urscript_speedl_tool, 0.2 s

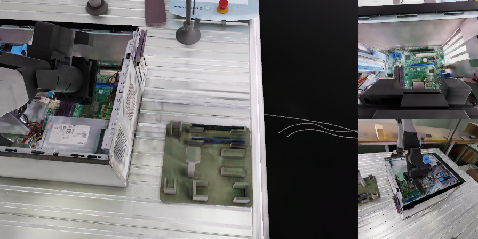R -243 591 362, 7 84 53, 99 1 -15, 36. Camera 676, -2 89 45, 100 2 0

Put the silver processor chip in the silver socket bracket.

speedl(in_tool([-0.018, 0.002, 0.030, 0.00, 0.00, 0.00]), a=5)
rq_move(144)
